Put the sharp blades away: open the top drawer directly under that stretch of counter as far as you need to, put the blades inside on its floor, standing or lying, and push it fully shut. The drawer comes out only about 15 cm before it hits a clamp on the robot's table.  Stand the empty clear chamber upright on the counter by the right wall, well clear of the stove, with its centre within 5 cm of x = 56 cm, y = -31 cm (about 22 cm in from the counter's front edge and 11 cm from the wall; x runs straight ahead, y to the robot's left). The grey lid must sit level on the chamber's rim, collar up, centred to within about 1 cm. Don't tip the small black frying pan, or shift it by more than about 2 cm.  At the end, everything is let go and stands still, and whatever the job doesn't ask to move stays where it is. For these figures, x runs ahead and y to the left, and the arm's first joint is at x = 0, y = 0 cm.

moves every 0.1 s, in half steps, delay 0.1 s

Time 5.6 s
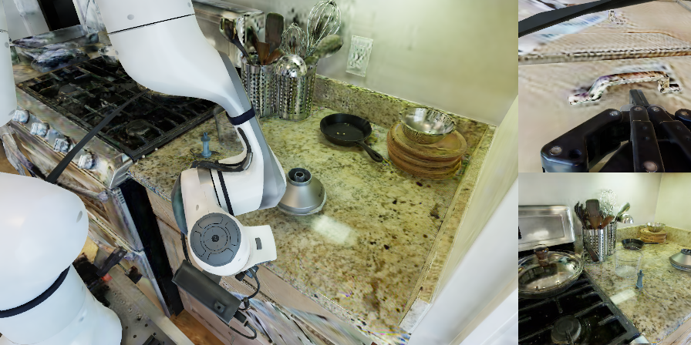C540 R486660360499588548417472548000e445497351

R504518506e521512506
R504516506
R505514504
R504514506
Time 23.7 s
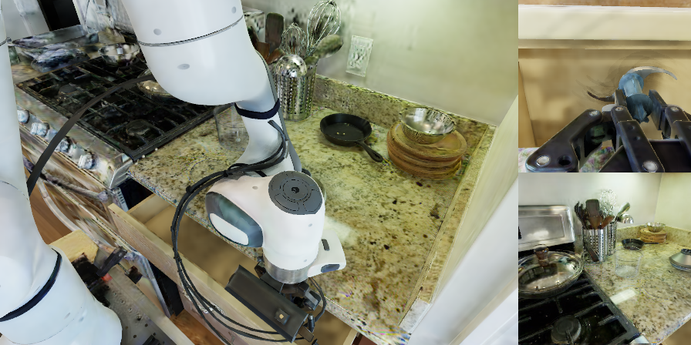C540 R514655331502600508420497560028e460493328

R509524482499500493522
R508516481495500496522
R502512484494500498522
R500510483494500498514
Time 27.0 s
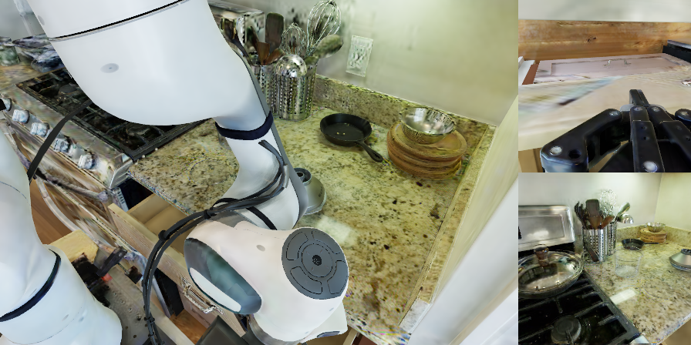C540 R500648309483597516423477560000e452486314

R530542523513494495500
R535532530516496492500
R541528538524496488500
R551526551530496484500
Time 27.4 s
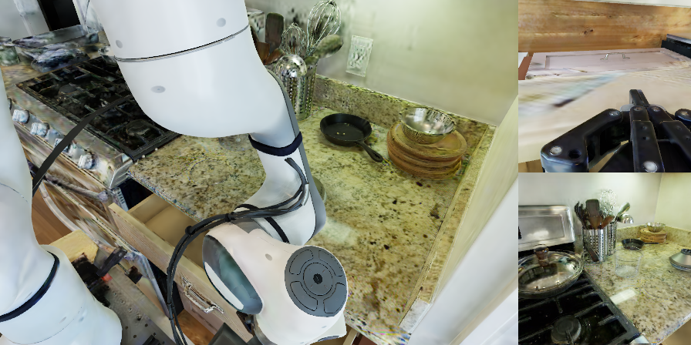C540 R502655312484597521422475558000e461491319

R557524562533496483500
R561524568535496482500
R558520565530496484500
R554516559528496485500
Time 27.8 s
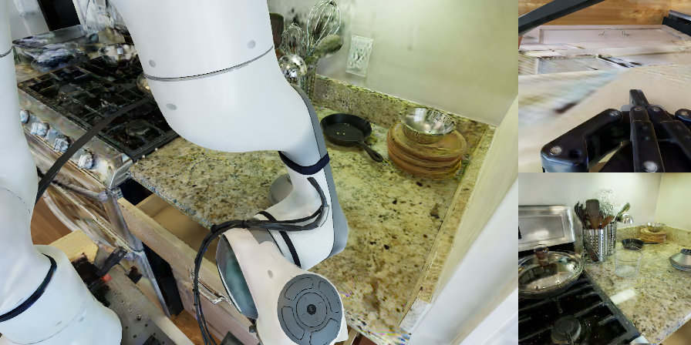C540 R507658318491594533420474554000e466494318

R546512551522496488500
R540510544520498489500
R537508541520498489500
R535508540520498489500
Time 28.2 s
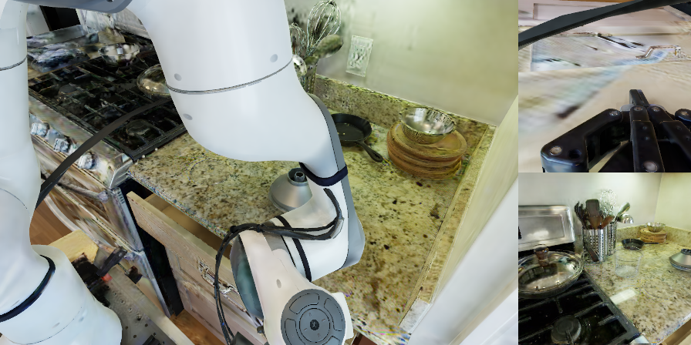C540 R511660323495591540419473551000e470496318

R535506540520498489500
R535506540517498490500
R536506543515498491500
R538504544515498491500
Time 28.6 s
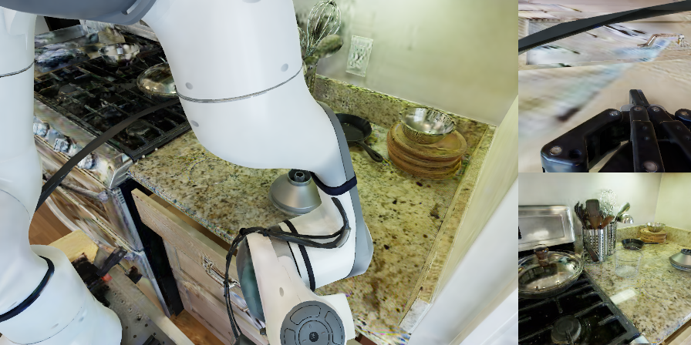C540 R513660326497589545418472549000e472498318

R539502546512498492500
R541502547511498494500
R539502546509498493500
R539502546509500495500
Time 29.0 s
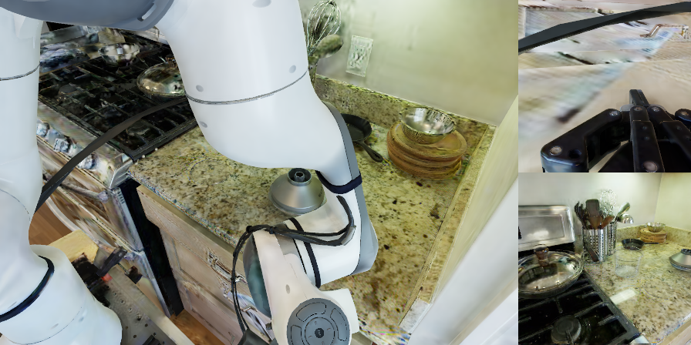C540 R516661330498588547417472548000e473499318

R535500542509500495500
R532500537506502496500
R527500530506502496500
R522500526505502498500
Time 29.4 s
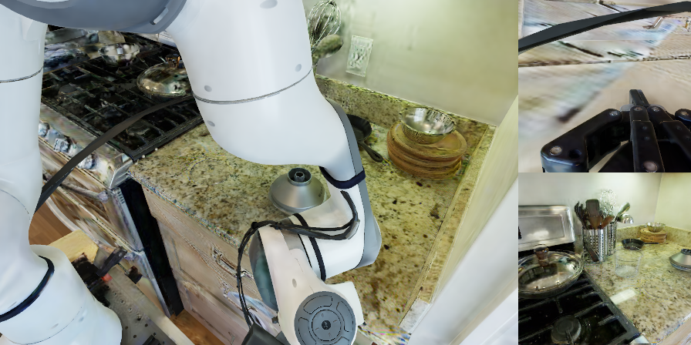C540 R518661333498588548416473547000e473499319

R521500524505502498500
R520500521505502498500
R520500521505502498500
R520500521505502498500
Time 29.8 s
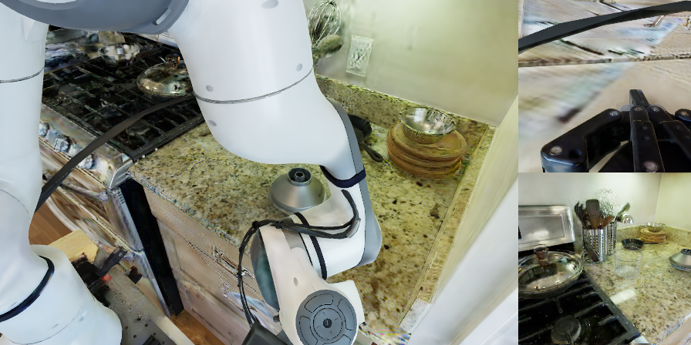C540 R519661333498588548416473547000e474500319

R518500520505502498500
R514500514
R511498511
R511498511
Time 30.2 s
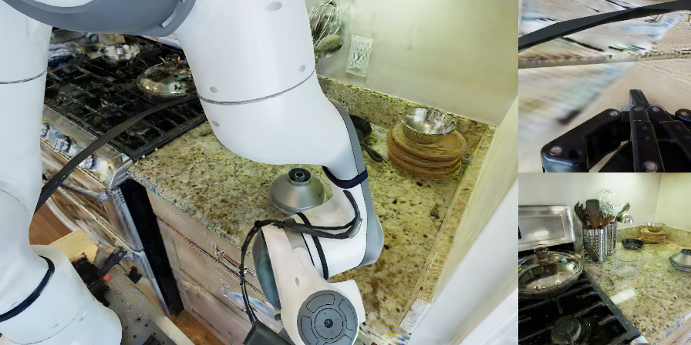C540 R520661334499587549417472548000e474500320

R511496511
R511496511
R506494502
R498494495
R483486474501500498500
R468478452498500499500
R457454441490500504500
R444430436481498510500
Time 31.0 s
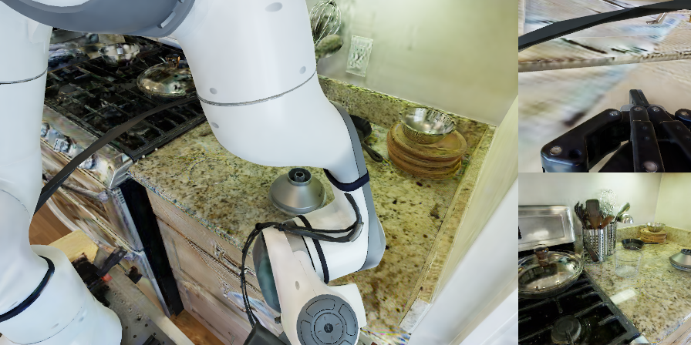C540 R520661332499587549417472549000e473499319

R445394450472498517500
R451368467462500519500
R457350484458500518500
R456342497457502515500
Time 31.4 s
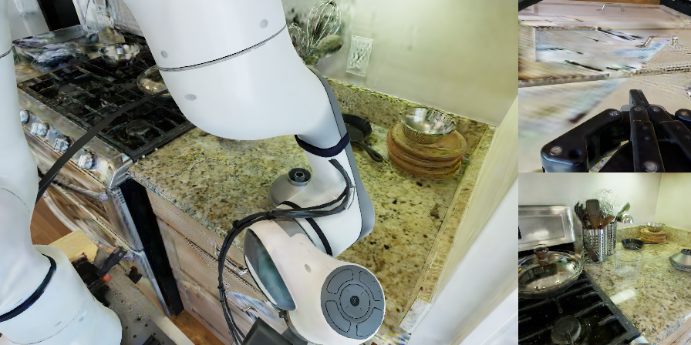C540 R516650324489593535419471551000e463492317

R453336509460504508540
R449332520464504505540
R446332538468504500540
R446336554472502495531
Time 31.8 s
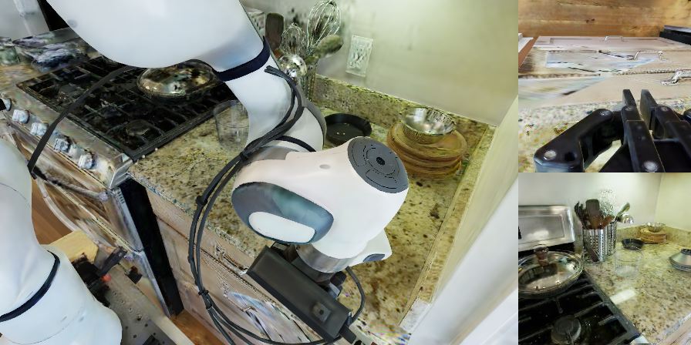C540 R515628327483598514421478557018e441483310

R438358578478496491521
R435382597480490490511
R428420620485484490500
R424452633487480488500
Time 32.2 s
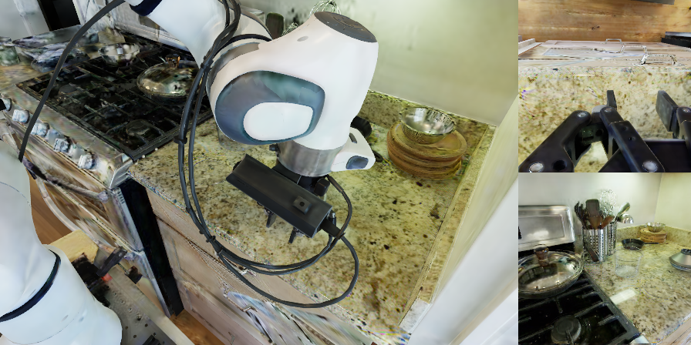C540 R509606343487599504419487558044e422480303

R423482641491478490500
R424498644493476491500
R431506649495476491500
R437510656497476490500
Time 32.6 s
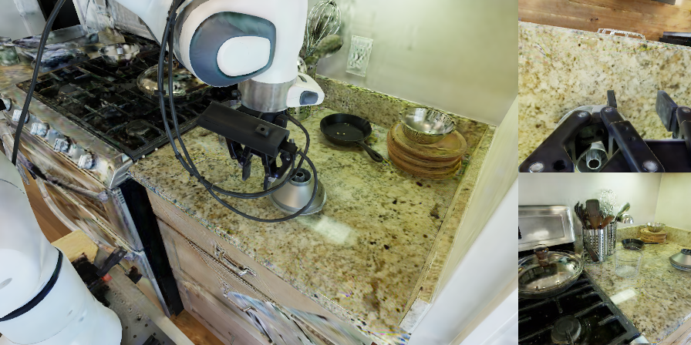C540 R498601367493600499413494548043e418480303

R443514662499476493500
R445516666499476493500
R447518668499476493500
R450518672499476493500
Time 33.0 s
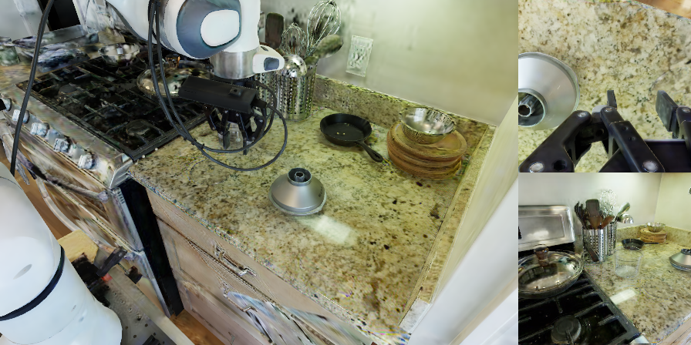C540 R487600393498600498407499536043e422480310

R452518671499476493500
R457518670497474490500
R458520671496474490500
R460520672496474490500
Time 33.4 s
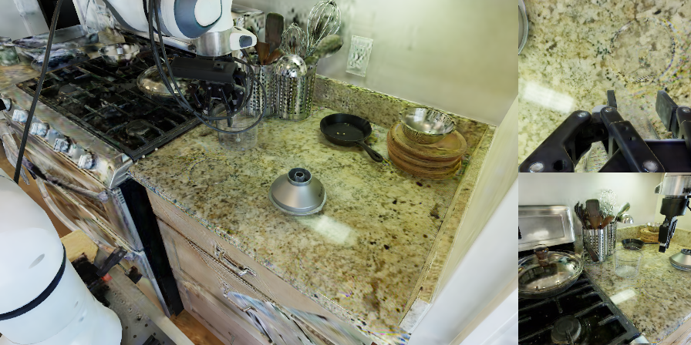C540 R477600417501600500403501526043e427481321

R464528662496476490500
R469536649495478491500
R483540610494484493500
R495540576494488493500
